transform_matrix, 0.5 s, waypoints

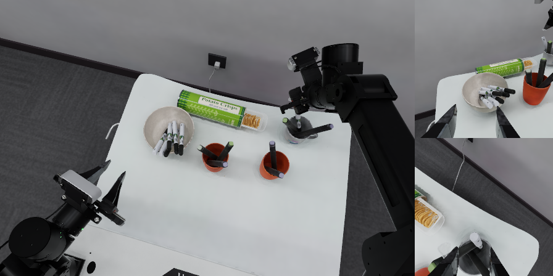R 523 -166 179, 43 14 -89, 54 -83 14, 30. L 230 224 214, 93 -31 -18, -33 -94 -9, 39. Camera 154 0 780, 32 7 -94, 22 -98 0
right matrix: 0.719 0.544 0.433 0.523 0.544 -0.828 0.136 -0.166 0.433 0.138 -0.891 0.179; gripper: 0.030
left matrix: 0.144 -0.330 0.933 0.230 -0.141 -0.940 -0.311 0.224 0.980 -0.087 -0.182 0.214; gripper: 0.039

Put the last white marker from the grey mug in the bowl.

right matrix: 0.705 0.558 0.438 0.523 0.571 -0.813 0.116 -0.170 0.421 0.168 -0.891 0.115
left matrix: 0.143 -0.330 0.933 0.230 -0.140 -0.940 -0.311 0.224 0.980 -0.086 -0.180 0.214
